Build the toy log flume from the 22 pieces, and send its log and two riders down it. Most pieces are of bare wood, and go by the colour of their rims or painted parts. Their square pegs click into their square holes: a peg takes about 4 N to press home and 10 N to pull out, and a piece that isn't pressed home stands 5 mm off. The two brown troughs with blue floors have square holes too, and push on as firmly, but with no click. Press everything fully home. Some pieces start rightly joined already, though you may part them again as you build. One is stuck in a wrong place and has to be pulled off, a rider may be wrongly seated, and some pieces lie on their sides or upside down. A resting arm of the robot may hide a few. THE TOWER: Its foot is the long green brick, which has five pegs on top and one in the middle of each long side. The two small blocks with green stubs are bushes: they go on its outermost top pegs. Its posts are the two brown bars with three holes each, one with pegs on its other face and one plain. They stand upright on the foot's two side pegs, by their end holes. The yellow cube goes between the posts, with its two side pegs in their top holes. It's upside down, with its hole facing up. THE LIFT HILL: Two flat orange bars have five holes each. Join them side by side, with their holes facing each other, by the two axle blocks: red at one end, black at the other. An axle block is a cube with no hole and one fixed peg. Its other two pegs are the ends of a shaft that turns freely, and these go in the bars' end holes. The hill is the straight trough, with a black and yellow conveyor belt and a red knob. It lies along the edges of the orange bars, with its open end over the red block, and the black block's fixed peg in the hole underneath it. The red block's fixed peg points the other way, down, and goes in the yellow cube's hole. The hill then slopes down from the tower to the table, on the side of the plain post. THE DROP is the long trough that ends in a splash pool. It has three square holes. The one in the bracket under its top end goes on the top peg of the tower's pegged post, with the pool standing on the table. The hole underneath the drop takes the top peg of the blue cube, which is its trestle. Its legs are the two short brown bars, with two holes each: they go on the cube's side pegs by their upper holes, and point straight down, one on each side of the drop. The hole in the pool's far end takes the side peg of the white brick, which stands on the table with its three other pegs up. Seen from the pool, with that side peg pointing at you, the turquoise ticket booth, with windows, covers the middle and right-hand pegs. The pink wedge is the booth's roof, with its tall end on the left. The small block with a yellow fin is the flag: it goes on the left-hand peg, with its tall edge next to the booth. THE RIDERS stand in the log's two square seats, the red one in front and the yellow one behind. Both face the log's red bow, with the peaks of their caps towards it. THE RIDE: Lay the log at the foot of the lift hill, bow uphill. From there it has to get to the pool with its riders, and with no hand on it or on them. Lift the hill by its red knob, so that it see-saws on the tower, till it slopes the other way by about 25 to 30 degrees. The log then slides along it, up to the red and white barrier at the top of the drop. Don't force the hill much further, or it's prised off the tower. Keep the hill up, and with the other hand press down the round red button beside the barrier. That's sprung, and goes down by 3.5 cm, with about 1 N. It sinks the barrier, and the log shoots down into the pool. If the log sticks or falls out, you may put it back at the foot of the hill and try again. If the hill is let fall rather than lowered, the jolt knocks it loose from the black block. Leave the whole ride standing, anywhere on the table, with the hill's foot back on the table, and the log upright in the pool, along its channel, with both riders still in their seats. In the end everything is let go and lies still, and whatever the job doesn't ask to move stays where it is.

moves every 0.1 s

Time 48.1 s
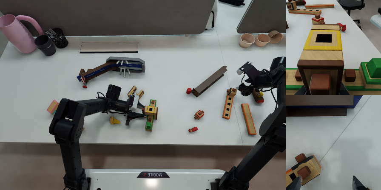C563 R619696362475587542581496558062 L499702331595526485483503401031

R526506483498517504500 L497507501499498503490
R526506483498517504500 L498503501
R524505484498516504500
R522505484498514505500
R514505485498511504500
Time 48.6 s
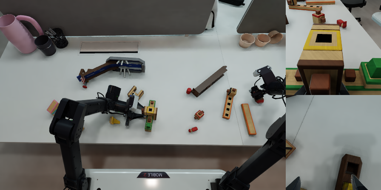C563 R635697356485586549594497533062 L498703331595528485484502401031

R508505487499508504500
R503505490499505504500
R502505492498504504500
R501506491498504504500
R500506491498504504500
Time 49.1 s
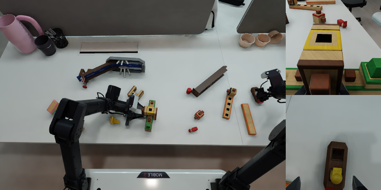C563 R641698353490585551597498522062 L498703332595528486484502401031

R501507491498505504500
R502506492498505504500
R502507492498505503500
R502508492498504503500
R500510493498503504500
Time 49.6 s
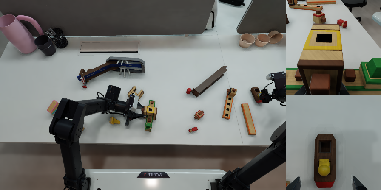C563 R646699351495585553599498512062 L498703332595528486485502401031

R498511496498502504500
R494512497498501504500
R491514499498500504500
R490515500497499503500
R490514501497498503500
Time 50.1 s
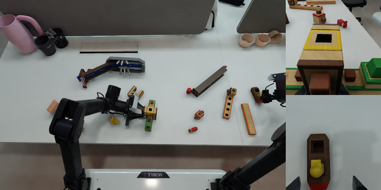C563 R648701351497584554600498509062 L498703332595528486485502401031

R489513500497498503500
R489512499497498504500
R490510498497498504500
R489510497497498504500
R490508497497498503500
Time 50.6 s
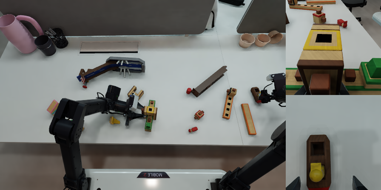C563 R648702352496584554600499509062 L498703332595528486485502401031

R490507497497498503500
R489507497497498503500
R489507497497498504500
R491507497497498503500
R493505498498498502500
R497502499
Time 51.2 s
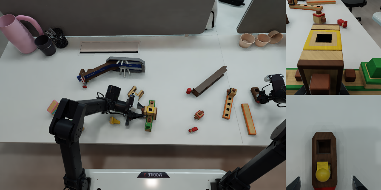C563 R646704351494585552599501510062 L498703332595528486485502401031

hold
hold
hold
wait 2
R499502502 L501499500500500500519
R499504503 L501497499501501499519
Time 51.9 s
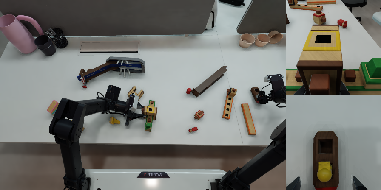C563 R645704351493586551599502511062 L498703332595528486485503401039

R499507505500501501500 L501498499501501499517
R499509507
R499509508499501500500 L499500499
R500509508 L497500500
R501509508 L493500500
